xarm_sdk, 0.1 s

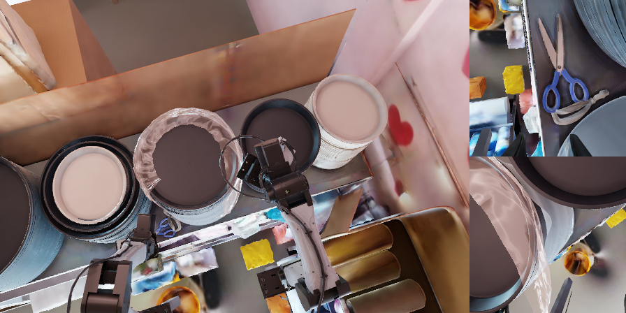R 293 -222 543, 37 9 -92, -62 -72 -32, 97. L 249 181 179, 16 10 -98, 98 -9 15, 27. Camera 95 -90 1545, 26 -8 -96, -29 -96 0
right.set_servo_cartesian([292.6, -222.1, 542.7, -160.9, -12.3, -44.7])
right.set_gripper_position(844)
left.set_servo_cartesian([249.0, 181.0, 179.5, 171.3, -6.4, 85.9])
left.set_gripper_position(231)

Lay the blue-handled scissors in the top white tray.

right.set_servo_cartesian([292.4, -221.9, 542.9, -160.9, -12.3, -44.7])
right.set_gripper_position(850)
left.set_servo_cartesian([268.1, 177.8, 112.1, 171.4, -3.2, 93.9])
